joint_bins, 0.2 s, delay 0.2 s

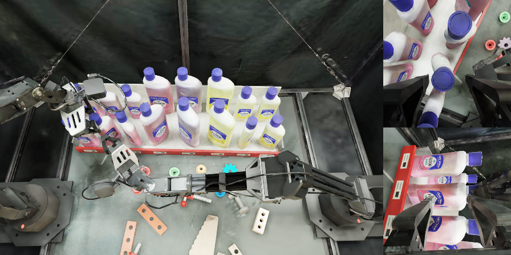R joints -2 51 -32 -95 40 21, 169 238 146, 66 73 -21, 21 9 97, 53. L joints 52 -24 32 -9 65 35, 223 270 189, 14 -31 -94, -92 -40 0, 53. Camera -140 -20 875, 44 1 -90, -1 -100 -2

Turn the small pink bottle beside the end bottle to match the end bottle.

127 132 126 117 125 133 255 128 128 128 128 127 128 255
